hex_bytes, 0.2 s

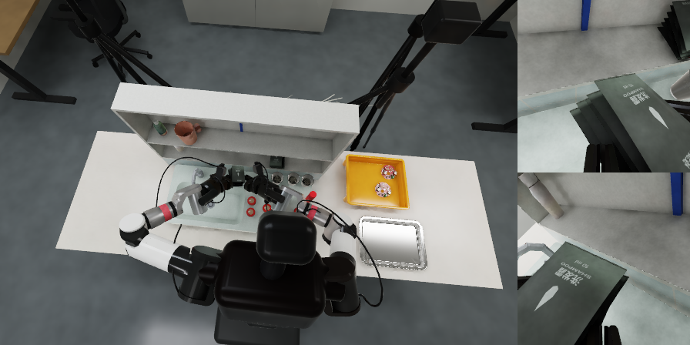R -53 1141 364, -68 48 55, 73 44 52, 0. L -149 1121 358, 46 53 71, 89 -22 -41, 0. Camera 1331, 1 95 32, 100 -1 0

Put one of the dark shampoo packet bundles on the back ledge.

72D83DA898047E8807FFF6EA5CA8FA7FA7FF80BFFF
